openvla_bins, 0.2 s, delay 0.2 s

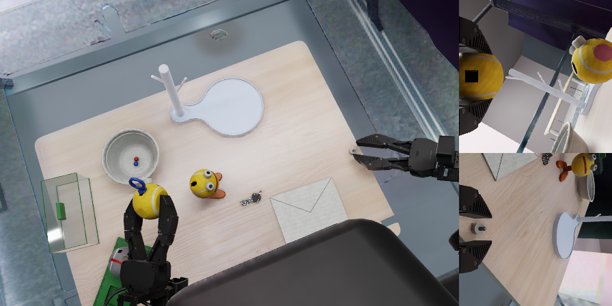R 341 -7 907, -82 -13 56, 31 -92 23, 32. L -155 91 696, 5 -99 15, -91 1 42, 56. Camera 904, 0 -25 -97

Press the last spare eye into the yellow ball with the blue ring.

126 127 129 128 128 128 67 128 128 128 128 128 128 95
